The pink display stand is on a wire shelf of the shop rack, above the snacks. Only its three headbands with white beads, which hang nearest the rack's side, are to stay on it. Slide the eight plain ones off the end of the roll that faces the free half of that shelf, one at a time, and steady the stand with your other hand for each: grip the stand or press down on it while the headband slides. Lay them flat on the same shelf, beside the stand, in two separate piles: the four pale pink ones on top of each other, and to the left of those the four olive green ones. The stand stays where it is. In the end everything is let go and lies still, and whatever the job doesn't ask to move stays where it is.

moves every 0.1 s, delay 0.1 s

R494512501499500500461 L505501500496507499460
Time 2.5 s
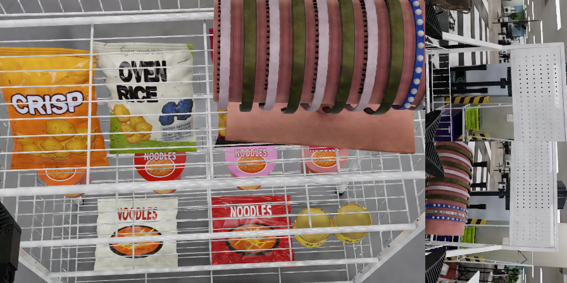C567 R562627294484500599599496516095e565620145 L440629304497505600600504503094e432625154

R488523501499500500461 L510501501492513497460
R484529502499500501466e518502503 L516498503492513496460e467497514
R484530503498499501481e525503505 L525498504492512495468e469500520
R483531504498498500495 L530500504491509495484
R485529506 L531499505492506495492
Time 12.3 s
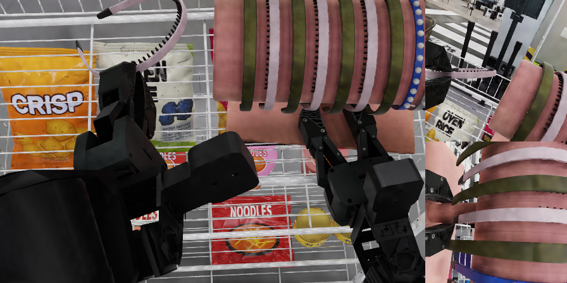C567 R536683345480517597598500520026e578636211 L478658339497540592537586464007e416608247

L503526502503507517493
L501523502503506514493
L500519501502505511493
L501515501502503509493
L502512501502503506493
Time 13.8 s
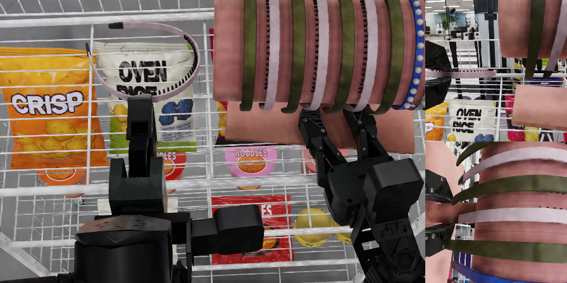C567 R536683345480517597598500520026e578636211 L480675339497534594501594466007e425608252

hold
hold
hold
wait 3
L500507500
L500514501500501500493
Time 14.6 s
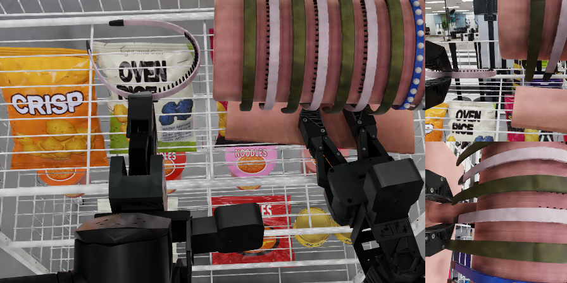C567 R536683345480517597598500520026e578636211 L480675340498533594501594467007e426607252

L500514500
L499511499
L501503500500500500514
L501498500500500500514
L501503500493500500512
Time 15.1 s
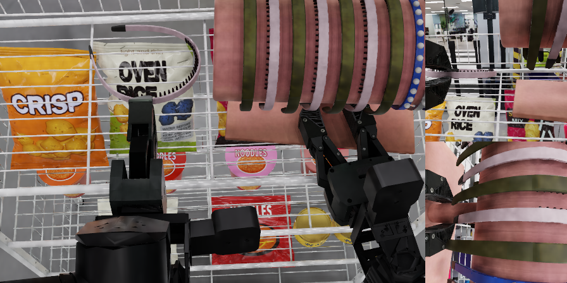C567 R536683345480517597598500520026e578636211 L480679340498533594500594467012e427608252

L501510501487500500505
L500510503486500500500
L500512501485501500500
L500511501486501501500
L499511501486500501500
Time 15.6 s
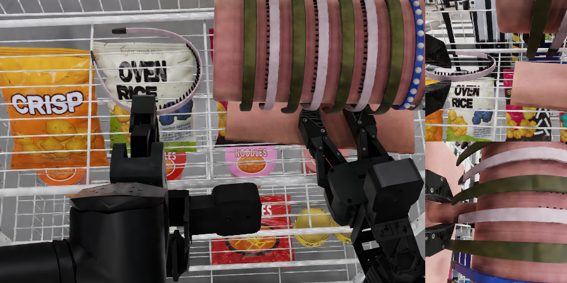C567 R536683345480517597598500520026e578636211 L481685340499555584501584445019e427601257

L500507499485500500500
L500500500486500500500
L500499495492500501500
L500499492
L503489485499498492505
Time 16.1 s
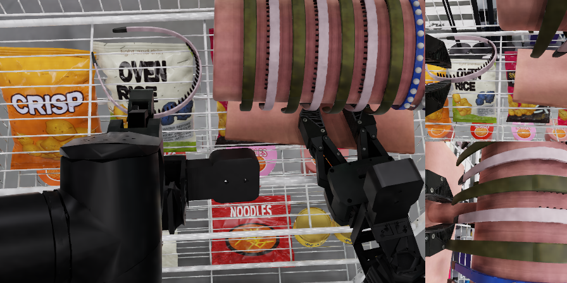C567 R536683345480517597598500520026e578636211 L480687339499571571501571429019e426594260

L503476483499495484505
L505469485500493482500
L511470483499494483500e473510483
L512470484498494484500
L511470485498492484500
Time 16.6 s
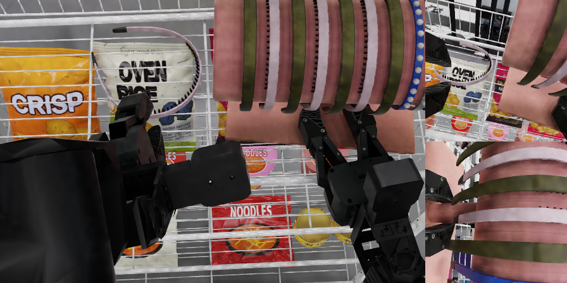C567 R536683345480517597598500520026e578636211 L483674332510570571527567430024e414596254

L513469486499492484500
L513470487499491485500
L513471488498490485500
L515471488498490484500
L517472489498490484500
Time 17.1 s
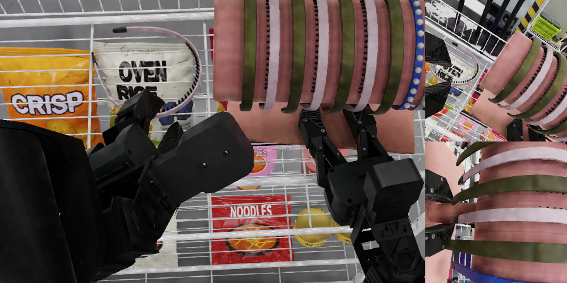C567 R536683345480517597598500520026e578636211 L490657325518566573559552438024e410603247

L517473489498489484500
L517475491499488484500
L517478492498488485500
L517482493498488485500
L517483496499487485500
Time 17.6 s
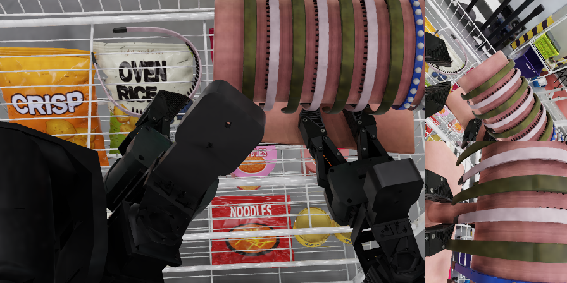C567 R536683345480517597598500520026e578636211 L498645322519563575581533451024e415611243

L516488496498487486500
L516489497498487486500
L513494499499487487500
L511499499499489490500e519518487
L508500500499492492500
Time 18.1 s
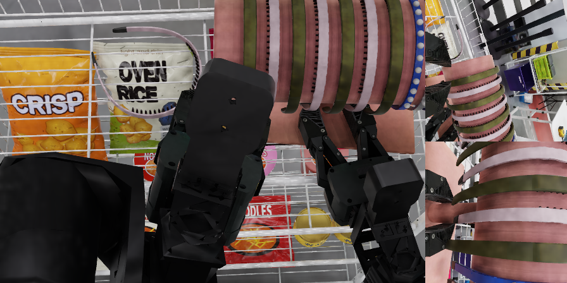C567 R536683345480517597598500520026e578636211 L505639321516559579596511473024e424620239

L504500500499495495500
L503501501499495495500
L506502502500493494500
L506503502500492493500
L506504501499493494500
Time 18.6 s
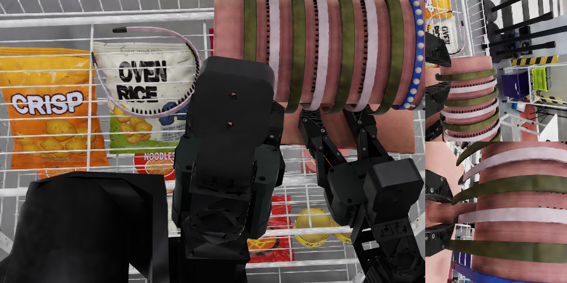C567 R536683345480517597598500520026e578636211 L508638323512557582599499486024e430625236

L503503500499497497500
L501501499
hold
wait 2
L501510511500499500500
L502519522
